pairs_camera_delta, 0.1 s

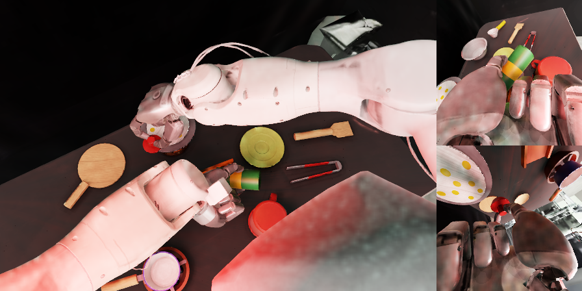R -155 -11 711, -22 61 76, 79 57 -22, 16, tips -41 -85 195, -38 -106 194, -23 -78 100, -3 -80 92, 15 -86 82. L 55 79 708, 80 -38 46, 10 84 53, 45, tips -46 75 196, -47 131 198, -19 78 98, 1 79 92, 19 85 82. Camera 817, 0 -40 -92

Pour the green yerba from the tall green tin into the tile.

R: grip=-16 thumb thumb_x=+0 thumb_y=+0 thumb_z=+0 index index_x=+0 index_y=+0 index_z=+0 | L: position x=-3 y=-6 z=-1 rotation rx=-0.8 ry=+3.7 rz=-6.0 grip=-45 thumb thumb_x=+0 thumb_y=+0 thumb_z=+0 index index_x=+0 index_y=-1 index_z=+0
